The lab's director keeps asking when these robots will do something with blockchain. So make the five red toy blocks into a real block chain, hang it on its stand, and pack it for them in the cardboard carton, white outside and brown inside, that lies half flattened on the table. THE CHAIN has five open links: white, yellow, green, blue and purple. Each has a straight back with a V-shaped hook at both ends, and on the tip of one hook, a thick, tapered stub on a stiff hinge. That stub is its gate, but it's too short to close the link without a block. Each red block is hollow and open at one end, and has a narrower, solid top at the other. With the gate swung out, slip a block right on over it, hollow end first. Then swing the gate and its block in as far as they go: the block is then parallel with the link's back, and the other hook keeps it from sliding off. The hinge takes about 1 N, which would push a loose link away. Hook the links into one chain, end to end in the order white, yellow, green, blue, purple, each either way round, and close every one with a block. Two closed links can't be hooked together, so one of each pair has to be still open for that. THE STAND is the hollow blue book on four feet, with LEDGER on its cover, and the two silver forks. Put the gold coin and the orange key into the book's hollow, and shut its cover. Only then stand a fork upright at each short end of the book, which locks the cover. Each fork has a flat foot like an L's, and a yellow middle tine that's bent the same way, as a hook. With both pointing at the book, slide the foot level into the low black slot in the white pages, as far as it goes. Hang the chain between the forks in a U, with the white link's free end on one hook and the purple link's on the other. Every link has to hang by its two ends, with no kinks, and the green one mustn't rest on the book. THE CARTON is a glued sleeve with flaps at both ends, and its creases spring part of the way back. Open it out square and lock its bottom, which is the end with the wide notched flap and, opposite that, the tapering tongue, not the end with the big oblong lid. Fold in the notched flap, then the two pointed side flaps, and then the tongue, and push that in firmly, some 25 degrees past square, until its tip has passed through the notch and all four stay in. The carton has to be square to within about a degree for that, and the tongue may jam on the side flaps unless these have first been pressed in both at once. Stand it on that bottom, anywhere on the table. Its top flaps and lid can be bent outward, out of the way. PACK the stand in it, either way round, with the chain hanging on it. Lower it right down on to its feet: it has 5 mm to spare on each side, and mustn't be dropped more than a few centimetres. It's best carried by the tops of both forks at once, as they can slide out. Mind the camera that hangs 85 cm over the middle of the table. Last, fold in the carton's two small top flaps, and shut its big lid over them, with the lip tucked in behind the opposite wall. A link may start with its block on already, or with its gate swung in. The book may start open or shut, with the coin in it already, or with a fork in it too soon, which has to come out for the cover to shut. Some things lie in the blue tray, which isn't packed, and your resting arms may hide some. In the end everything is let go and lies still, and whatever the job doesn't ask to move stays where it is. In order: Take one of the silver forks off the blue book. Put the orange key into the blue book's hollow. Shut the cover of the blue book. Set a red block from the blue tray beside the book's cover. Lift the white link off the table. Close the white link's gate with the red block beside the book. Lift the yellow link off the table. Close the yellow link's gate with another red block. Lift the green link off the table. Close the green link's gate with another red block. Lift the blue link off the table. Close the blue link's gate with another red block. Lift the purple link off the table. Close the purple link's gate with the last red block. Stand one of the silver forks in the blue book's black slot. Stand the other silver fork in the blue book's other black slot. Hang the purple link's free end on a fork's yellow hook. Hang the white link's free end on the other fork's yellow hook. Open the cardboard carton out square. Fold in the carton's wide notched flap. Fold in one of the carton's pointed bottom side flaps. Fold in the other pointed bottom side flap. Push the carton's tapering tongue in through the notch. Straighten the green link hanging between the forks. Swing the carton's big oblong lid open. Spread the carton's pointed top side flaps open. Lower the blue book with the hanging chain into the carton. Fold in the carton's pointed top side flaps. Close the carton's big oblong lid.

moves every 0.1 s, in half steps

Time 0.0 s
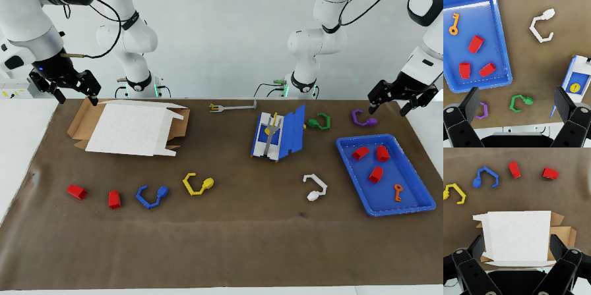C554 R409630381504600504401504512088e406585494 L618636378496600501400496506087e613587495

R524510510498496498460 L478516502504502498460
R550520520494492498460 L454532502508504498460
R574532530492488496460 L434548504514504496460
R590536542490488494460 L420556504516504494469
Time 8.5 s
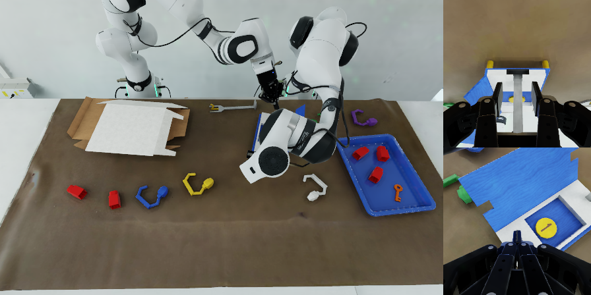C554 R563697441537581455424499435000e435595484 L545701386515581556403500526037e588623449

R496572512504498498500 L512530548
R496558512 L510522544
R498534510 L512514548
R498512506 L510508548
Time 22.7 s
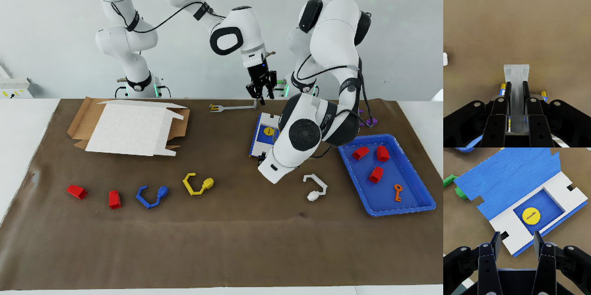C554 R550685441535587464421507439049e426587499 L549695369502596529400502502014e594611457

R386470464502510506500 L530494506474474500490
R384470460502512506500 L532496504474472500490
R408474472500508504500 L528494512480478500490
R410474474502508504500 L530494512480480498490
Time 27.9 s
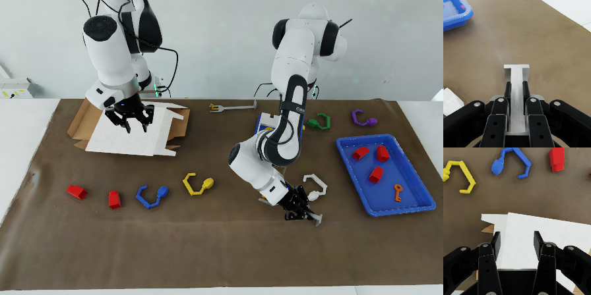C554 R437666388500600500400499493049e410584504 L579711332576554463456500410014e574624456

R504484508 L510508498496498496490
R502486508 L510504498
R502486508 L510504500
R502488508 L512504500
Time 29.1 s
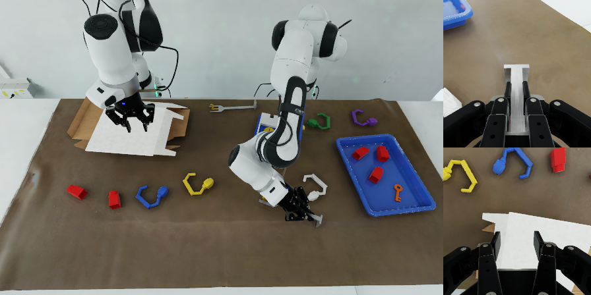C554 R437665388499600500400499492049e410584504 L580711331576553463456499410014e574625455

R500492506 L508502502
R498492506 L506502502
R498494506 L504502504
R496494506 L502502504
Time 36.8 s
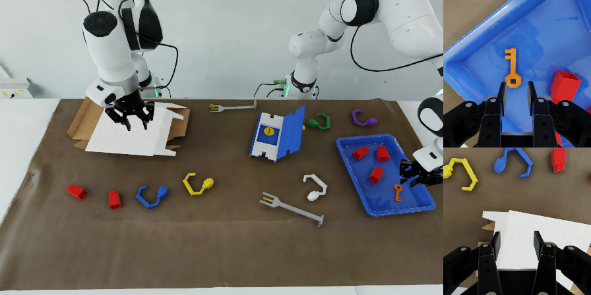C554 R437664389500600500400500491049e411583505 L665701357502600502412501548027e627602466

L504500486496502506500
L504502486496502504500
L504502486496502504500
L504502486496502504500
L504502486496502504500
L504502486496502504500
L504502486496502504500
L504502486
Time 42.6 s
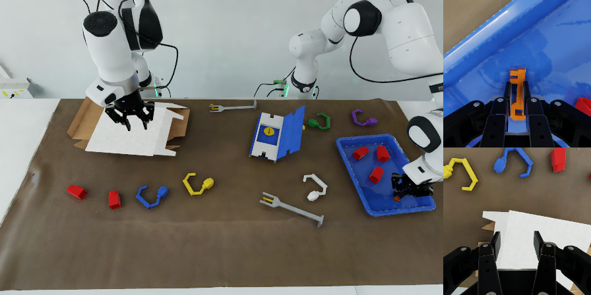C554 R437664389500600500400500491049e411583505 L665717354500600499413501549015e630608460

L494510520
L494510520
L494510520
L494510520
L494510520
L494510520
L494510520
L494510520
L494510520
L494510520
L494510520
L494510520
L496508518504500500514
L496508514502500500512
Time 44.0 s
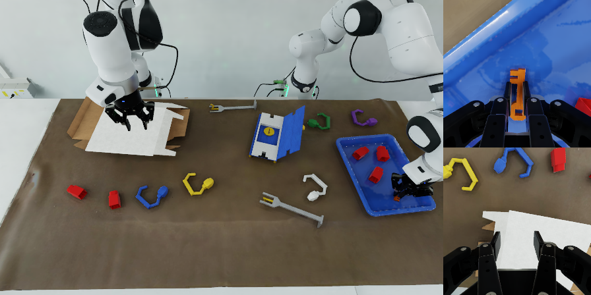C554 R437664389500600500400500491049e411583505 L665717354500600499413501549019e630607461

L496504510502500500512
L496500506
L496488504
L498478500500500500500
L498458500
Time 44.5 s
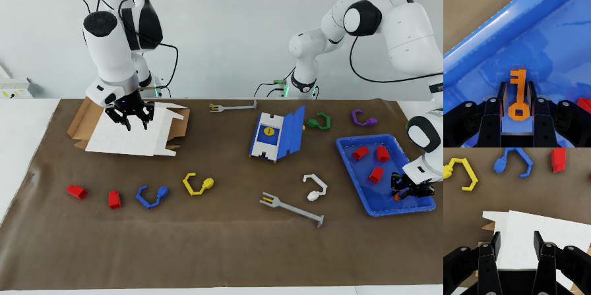C554 R437664389500600500400500491049e411583505 L666717353500600498413501548028e630607461

L498438500
L498420504
L496408510
L496410518506500502500
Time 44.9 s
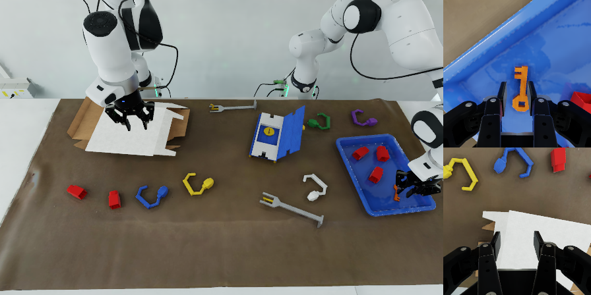C554 R437664389500600500400500491049e411583505 L666710352501600497413502549028e629606462

L494416522508500502500
L496438520508500502500
L496460516506500502500
L498474514
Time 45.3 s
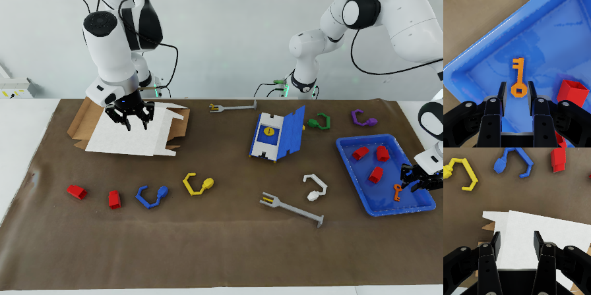C554 R437664389500600500400500491049e411583505 L665703353500600498413501549028e629604464

L498482512
L498482512
L498482512
L498482512
L498482512
L498482508
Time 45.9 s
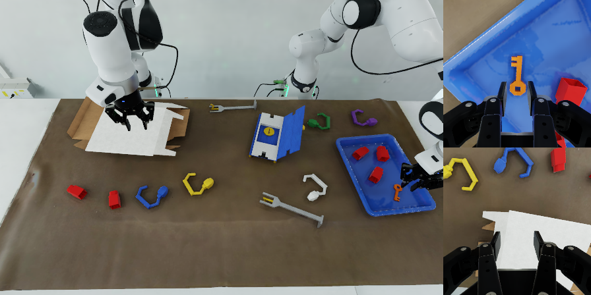C554 R437664389500600500400500491049e411583505 L665702354500600500413500549028e629604464

L498484506
L500490504
L500494504
hold
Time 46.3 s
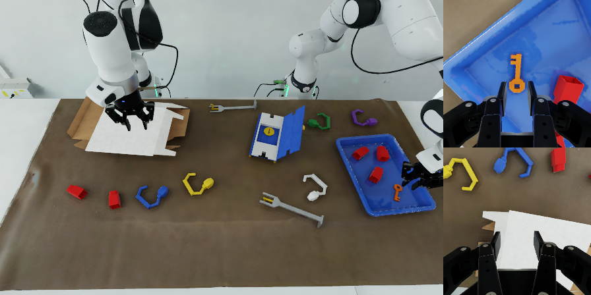C554 R437664389500600500400500491049e411583505 L665701355500600500413500549028e628603465

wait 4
L498514502
L498530502500504500500
L498550502
L498566500500506500500
L500562494
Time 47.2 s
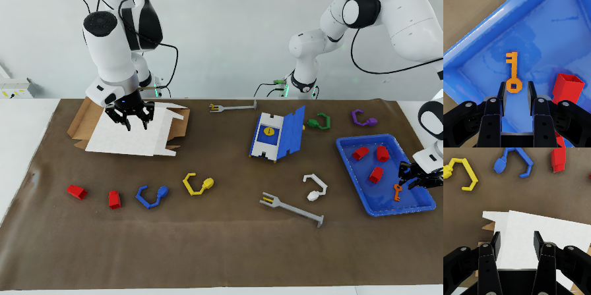C554 R437664389500600500400500491049e411583505 L665704357499600502414498550028e629603465

L502562490496504498500
L502558488496504498500
L502554488
L502544488
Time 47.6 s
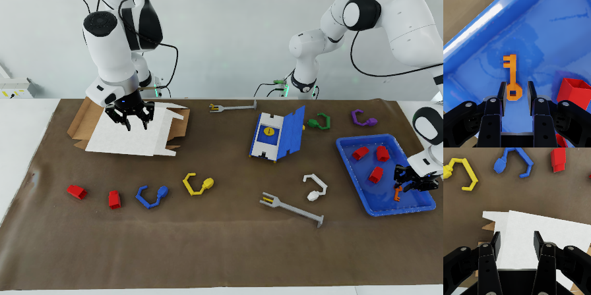C554 R437664389500600500400500491049e411583505 L665710357499600502414498552028e629605463

L502540486
L502538486
L502538486
L502538488
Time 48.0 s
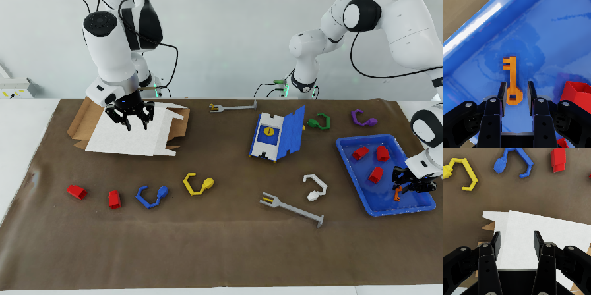C554 R437664389500600500400500491049e411583505 L665713357499600502415498552028e629605463

L502538488
L502540486
L502534486
L502530486
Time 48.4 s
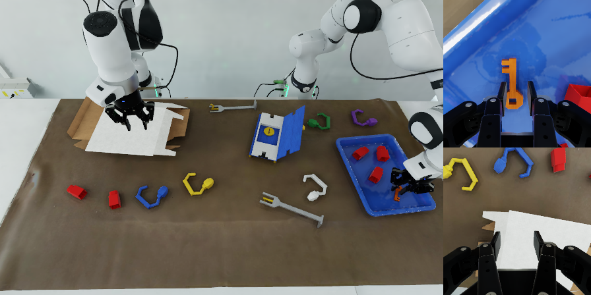C554 R437664389500600500400500491049e411583505 L665715357499600502415498552028e629606462

L502526486
L502522486
L502522488
L500520490
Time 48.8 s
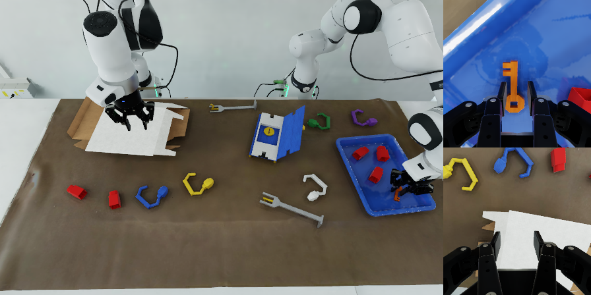C554 R437664389500600500400500491049e411583505 L665716356499600501415499552028e630606462

L500516492
L500514492
L502512492
L502512492
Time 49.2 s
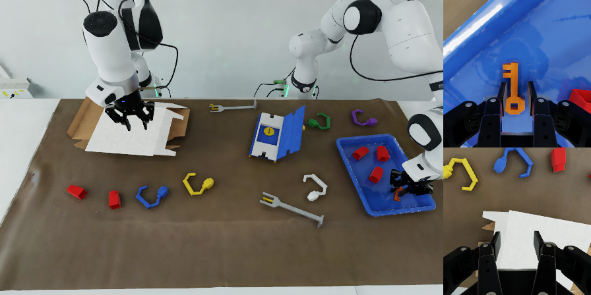C554 R437664389500600500400500491049e411583505 L665717356499600501415499552028e630607461

L502512494
L502510496
L500510496
L500508496
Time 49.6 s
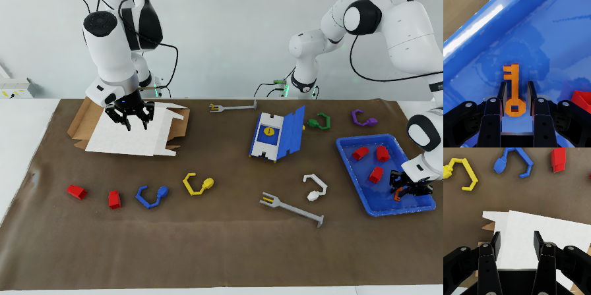C554 R437664389500600500400500491049e411583505 L665717356499600501415499552028e630607461

L500506496
L502506498
L502504498
L502504498
L502504498
L502504498
L502504498
L502504498
L502504498
L502504500
L500504500
L500504500
L502506500
L502508500
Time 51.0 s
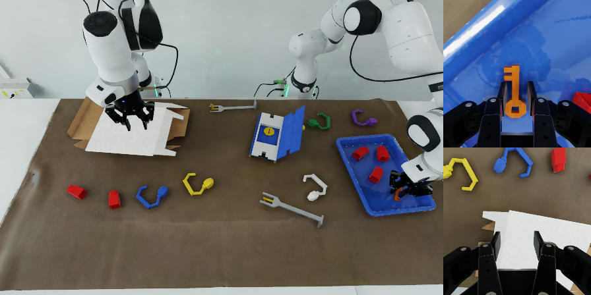C554 R437664389500600500400500491049e411583505 L665718355499600500415500552028e630607461

L502508500500502500472
L502508500500502500472
L502510500500502500473
L500510502502500500490
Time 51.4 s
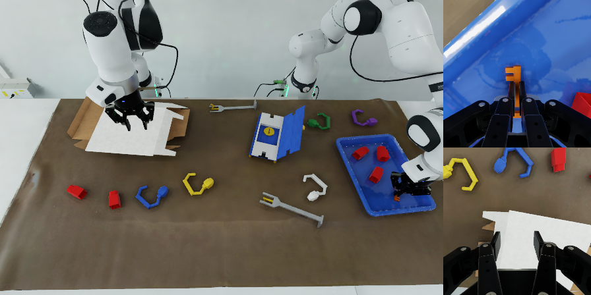C554 R437664389500600500400500491049e411583505 L665717355500600500415500553007e630607461

L500510502502500500492
L500510502502500500492
L500510502502500500492
L500510502
L500510502
L500510502
L500510502
L500510502
L500510502
L500510502
L500510502
L500510502
L500510502
L500510502
L500510502
L500494502
L500478502
L496444504
L492412506502502500492
L474382518502506500492
L456362530502510500492
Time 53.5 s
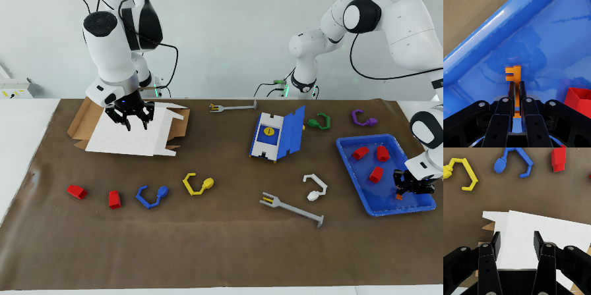C554 R437664389500600500400500491049e411583505 L663711354499600500416500554007e629605463

L436372544502514500492
L426390554502518498492
L420414564502518498492
L442442558502514498492
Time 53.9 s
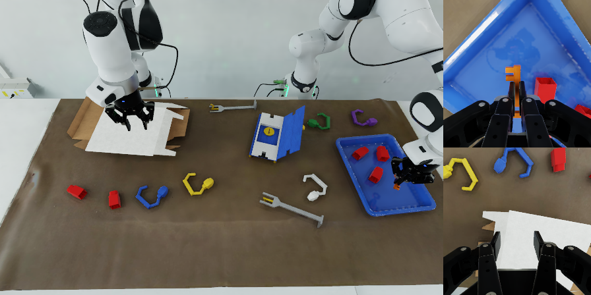C554 R437664389500600500400500491049e411583505 L653697357498600499420499560007e625599470

L442450562502514496492
L438448564502516496492
L428444566502518496492
L440446558502514496492
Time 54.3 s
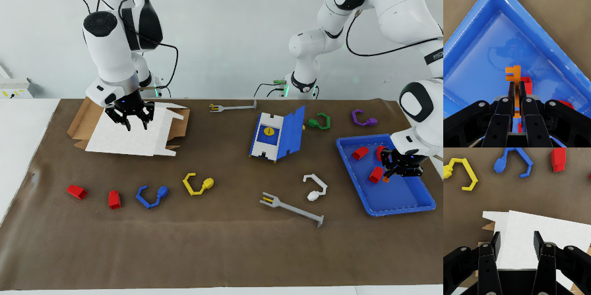C554 R437664389500600500400500491049e411583505 L644693362498600499425499566007e621595476

L438444562502516496492
L436442566502516496492
L428440570502518496492
L442446562502514498492
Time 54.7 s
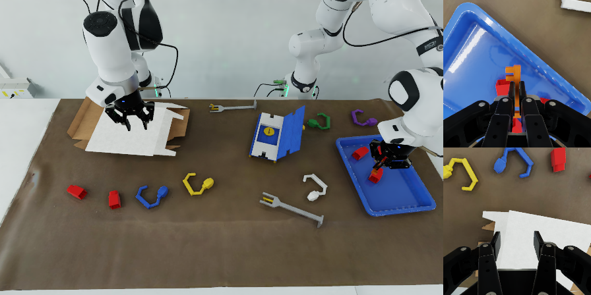C554 R437664389500600500400500491049e411583505 L634688367498600500431499572007e618591482

L438444564502516498492
L436444564500516498492
L426442568500518498492
L438450560500514498492
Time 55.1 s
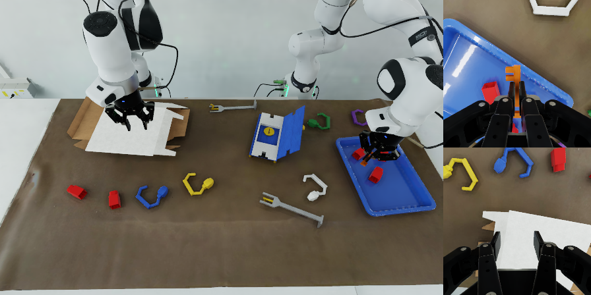C554 R437664389500600500400500491049e411583505 L625683372499600500437499577007e615589489

L436448564500514500492
L432448566500516500492
L424448570502518500492
L436454560500514502492
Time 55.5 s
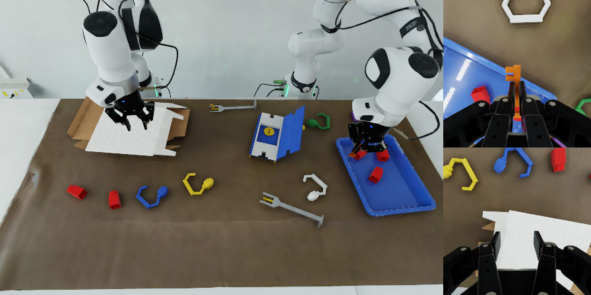C554 R437664389500600500400500491049e411583505 L615679378500600501443500582007e612587495

L432460562500514502492
L428466566500516502492
L418468570500518502492
L436470562500514502492
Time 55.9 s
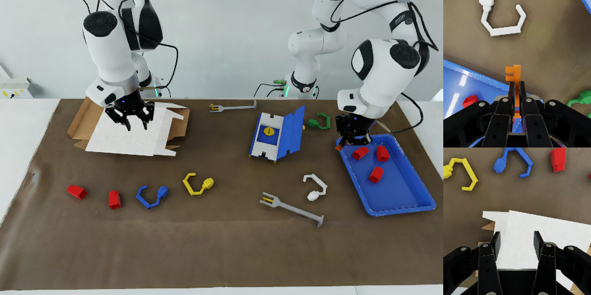C554 R437664389500600500400500491049e411583505 L604677383500600501451499587007e610586500

L434474564500514502492
L432480566500514502492
L422484570500516502492
L436484562500514502492
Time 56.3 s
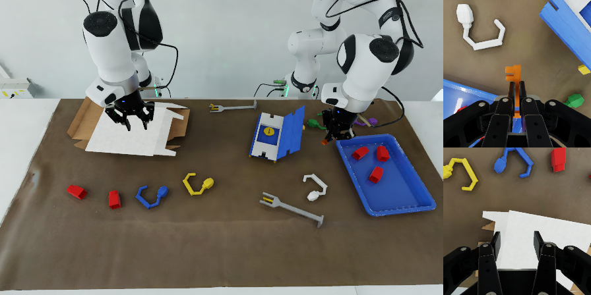C554 R437664389500600500400500491049e411583505 L594677388500600501457499591007e608585505

L434486562498514502492
L432486564498514502492
L422488566498516502492
L436486556496514502492
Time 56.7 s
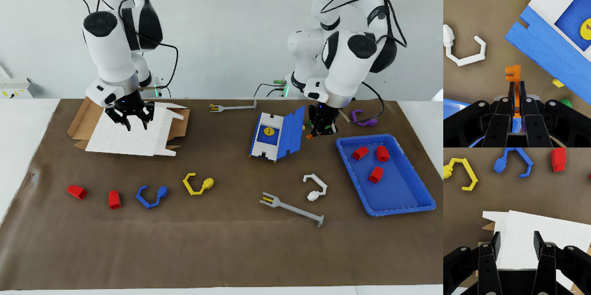C554 R437664389500600500400500491049e411583505 L583678395500600503465498594007e606585508

L436488556496514502492
L432488556496514502492
L424490560496516502492
L438488550494514502492
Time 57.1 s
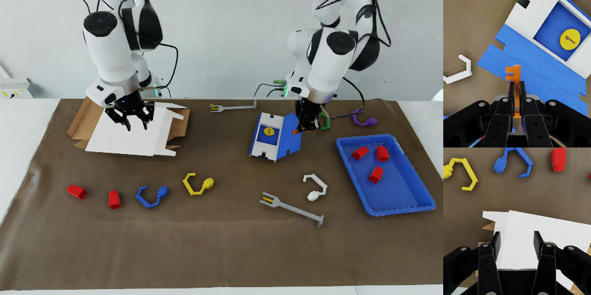C554 R437664389500600500400500491049e411583505 L573679401500600503473497596007e605585511

L436490552494514502492
L434492554494514502492
L426494558496516504492
L442490548496512504492
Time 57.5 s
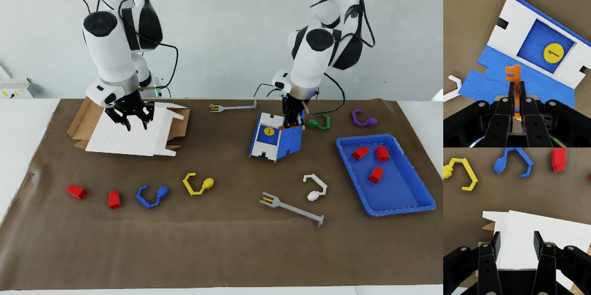C554 R437664389500600500400500491049e411583505 L562681406500600503481497598007e604585513

L444500548494514502492
L444510548494516502492
L446516546494516504492
L460532540496518504492
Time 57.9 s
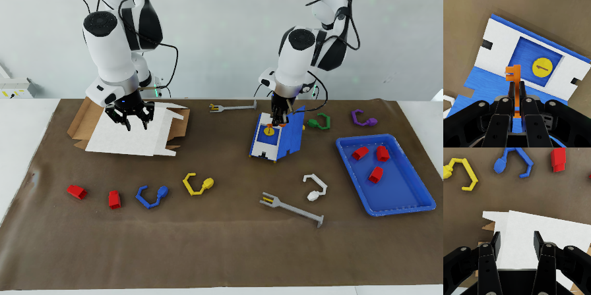C554 R437664389500600500400500491049e411583505 L553685411500600502489498599007e603585514

L476542530496516504492
L486546522496514504492
L488540516498512504492
L488534512498510504492
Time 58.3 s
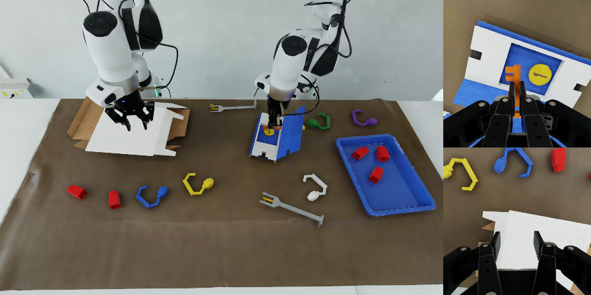C554 R437664389500600500400500491049e411583505 L552692414500600501497499600007e603585514

L488528506500508504492
L488524504500506504492
L490520504500506502492
L490516504
